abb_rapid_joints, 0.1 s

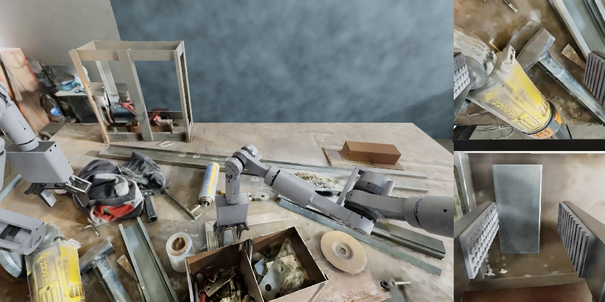R joints -39 104 58 -61 30 95 43, 452 -13 29, -1 1 -100, 18 -98 -1, 46. L joints 38 81 -92 -110 -53 151 -55, 424 429 241, -1 1 -100, 1 -100 -1, 81. Torso joints 283. Base. Camera 57 0 725, 78 0 -63, 0 -100 0
T_ROB_R: MoveAbsJ [-38.8,104.4,58.2,-60.6,29.8,95.3,43.4], vmax, fine, tool0;
T_ROB_R: g_MoveTo 46.0;
T_ROB_L: MoveAbsJ [37.9,80.6,-91.6,-109.9,-52.9,150.5,-54.9], vmax, fine, tool0;
T_ROB_L: g_MoveTo 80.6;
Set_torso [283.0];
Set_base [0.0,0.0,0.0];

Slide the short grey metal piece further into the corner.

T_ROB_R: MoveAbsJ [-39.7,102.8,57.4,-63.3,30.4,96.1,43.9], vmax, fine, tool0;
T_ROB_R: g_MoveTo 4.1;
Set_base [0.0,-0.1,0.0];
